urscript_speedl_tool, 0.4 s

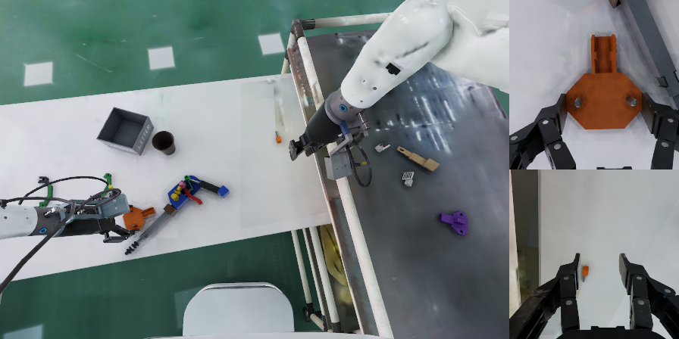R 160 627 256, -10 99 2, -94 -9 -33, 41. L -335 800 99, 31 94 14, 41 0 -91, 76. Camera 809, 5 95 32, 100 -5 0

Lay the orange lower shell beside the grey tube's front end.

speedl(in_tool([0.000, 0.000, 0.000, 0.00, 0.00, 0.00]), a=5) # right
rq_move(145) # right
speedl(in_tool([0.000, 0.000, -0.001, 0.00, 0.00, -0.01]), a=5) # left
rq_move(20) # left
